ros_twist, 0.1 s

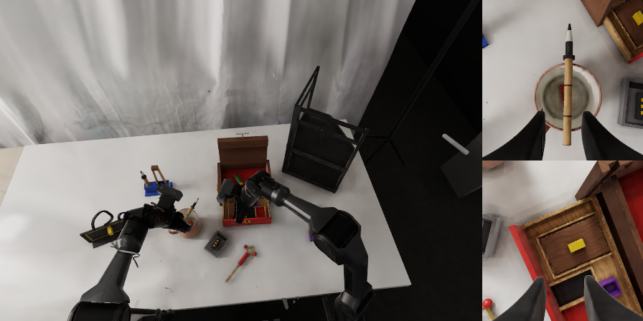R 334 0 111, 16 23 -96, 92 -39 6, 32. L 294 211 159, 39 -24 -89, -52 -85 -1, 31. Camera -121 25 1057, 56 -4 -82, -9 -100 -1

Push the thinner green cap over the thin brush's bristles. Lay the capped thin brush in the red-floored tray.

right_twist: {linear: {x: 0.091, y: -0.024, z: 0.025}, angular: {x: 0.16, y: -0.09, z: -0.68}}
right_gripper: {position: 0.035}
left_twist: {linear: {x: 0.000, y: 0.000, z: 0.000}, angular: {x: -0.04, y: -0.02, z: -0.03}}
left_gripper: {position: 0.031}
